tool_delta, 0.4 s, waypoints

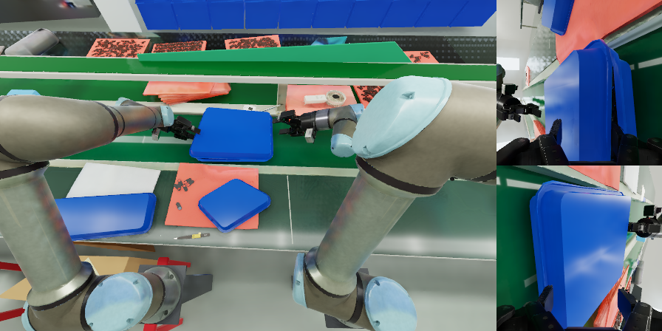R 113 671 551, -84 48 25, -49 -87 5, 73. L -240 703 534, 90 40 -17, -40 92 6, 55. Camera 754, -2 88 47, 100 2 0

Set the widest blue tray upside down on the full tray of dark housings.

R508512483500500500515 L500500500500500500501
